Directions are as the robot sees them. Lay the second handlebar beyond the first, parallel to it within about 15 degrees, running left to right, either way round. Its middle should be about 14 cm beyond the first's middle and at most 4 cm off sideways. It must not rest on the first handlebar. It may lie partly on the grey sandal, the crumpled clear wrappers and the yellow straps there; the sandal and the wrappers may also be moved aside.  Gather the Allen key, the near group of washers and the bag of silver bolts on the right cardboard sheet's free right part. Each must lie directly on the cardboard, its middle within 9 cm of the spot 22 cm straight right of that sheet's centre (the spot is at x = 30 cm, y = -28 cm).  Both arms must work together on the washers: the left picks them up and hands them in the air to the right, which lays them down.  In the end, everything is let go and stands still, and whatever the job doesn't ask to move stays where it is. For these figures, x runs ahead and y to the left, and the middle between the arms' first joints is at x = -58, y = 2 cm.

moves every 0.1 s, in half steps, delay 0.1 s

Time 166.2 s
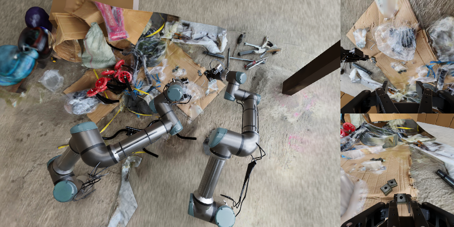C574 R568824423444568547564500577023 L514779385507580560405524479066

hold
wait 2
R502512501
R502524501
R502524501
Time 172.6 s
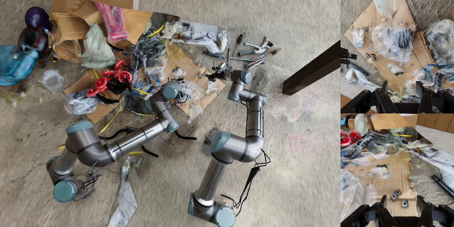C574 R570810417444568547564500577070 L506784385510583554408529473066

L341586478461478465500
L322592464457476460500
L306594445455474456500
L292592423452472454500
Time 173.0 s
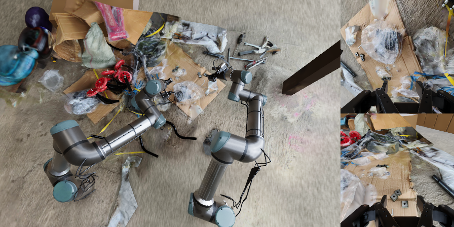C574 R570810417444568547564500577070 L487794383519589541416536460066

L284586400452470451500
L278580377450468450500
L329558398462476461500
L331550382460476459500
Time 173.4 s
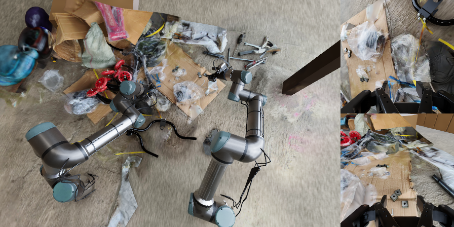C574 R570810417444568547564500577070 L465803373531591528428542444066

L332544363461476458500
L322540339459474454500
L319534317456472451500
L360522351466478461500
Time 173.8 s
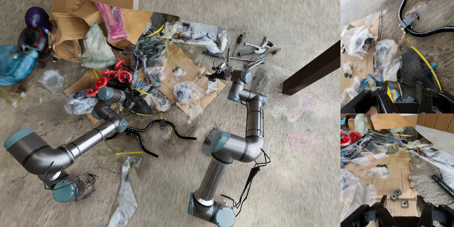C574 R570810417444568547564500577070 L441810355547587516444543429066

L369516343466478461500
L377510339468480462500
L378504327468480462500
L384500322468482462500
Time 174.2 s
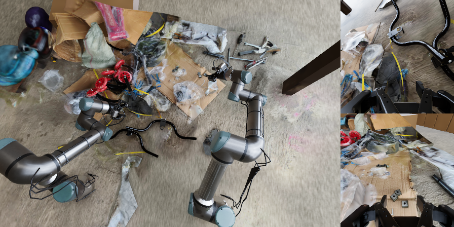C574 R570810417444568547564500577070 L425811336559580509458540418066

L396496328471484465500
L413494347475486470500
L431492372479488475500
L451494406484490481500
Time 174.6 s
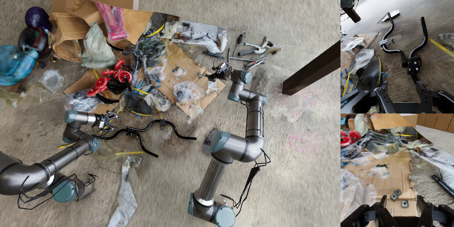C574 R570810417444568547564500577070 L413811317570572504469535412066

L470496439489494487500
L484498464495496494500
L492500480
L495500489
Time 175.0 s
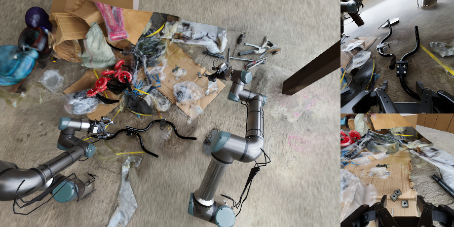C574 R570810417444568547564500577070 L410810310573568504473533410066

L497500493
hold
hold
hold
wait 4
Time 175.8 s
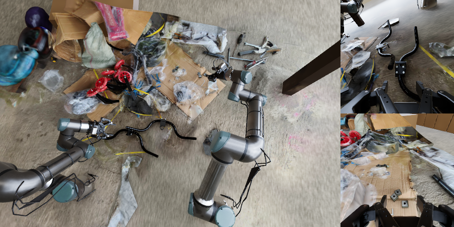C574 R570810417444568547564500577070 L409810309573568504474533409066

L509510501
L518518503
L525526503
L528530503
L530534502500500500488
L532536503500500500488
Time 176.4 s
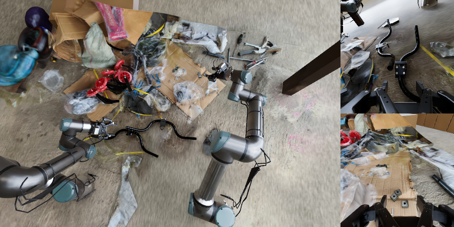C574 R570810417444568547564500577070 L412813309573568504474533409066

L533536502500500500488
L533536502
L533536502500500500495
L533538502
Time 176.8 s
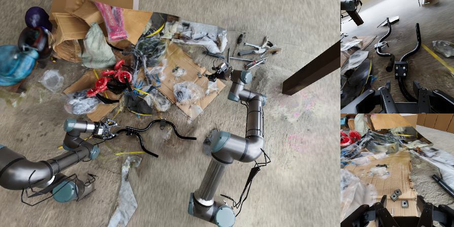C574 R570810417444568547564500577070 L416817309573568504474533409054

L528532503
L529532504
L529530504
L529528504
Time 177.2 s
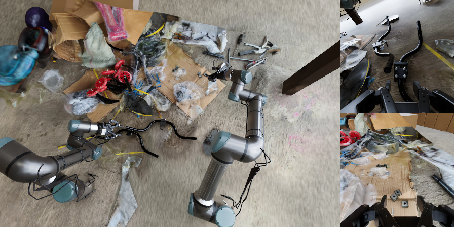C574 R570810417444568547564500577070 L420821309573568504474533409054

L529528504
L528526503
L525524503
L523522502
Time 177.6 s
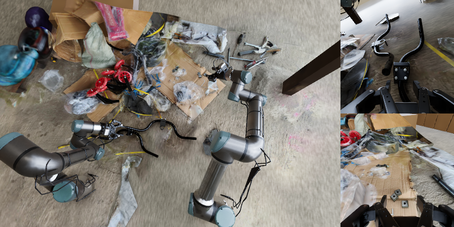C574 R570810417444568547564500577070 L423824310573568504474533409054

L520520502
L518518503
L518516503
L513512502
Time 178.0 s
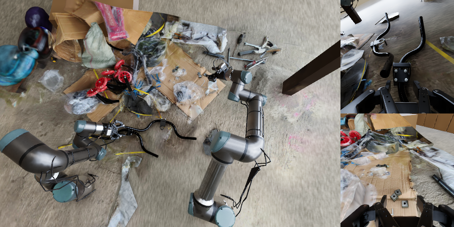C574 R570810417444568547564500577070 L425827310573568504474533409054

L512512504
L510510503
L510510503
L510510503
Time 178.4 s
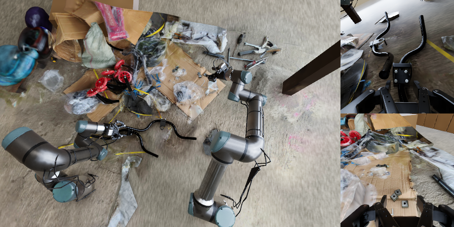C574 R570810417444568547564500577070 L427828310573568504474533409054

L510510503
L509508501
L509508501
L509508501
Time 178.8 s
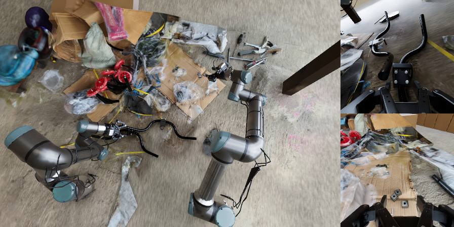C574 R570810417444568547564500577070 L428829310573568504474533409054

L509506501
L506506502
L506506502
L506506502
